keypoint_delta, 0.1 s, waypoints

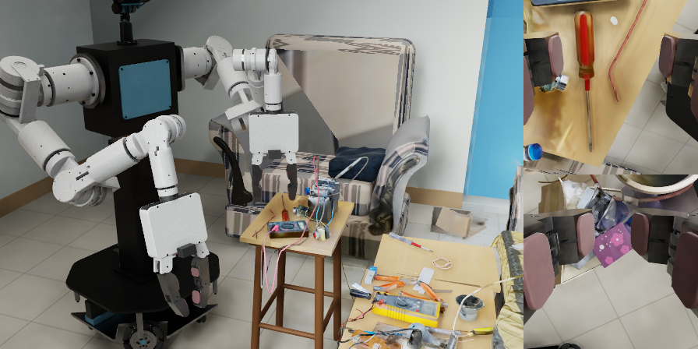R -176 799 1216, 16 97 -18, -74 0 -67, 44. L 42 705 1724, 3 100 1, -100 3 0, 99. Base. Camera 956, 0 34 94, 100 0 0

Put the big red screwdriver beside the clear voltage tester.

R501500499494500499501500505 L505528505495499499504499499 B500500501
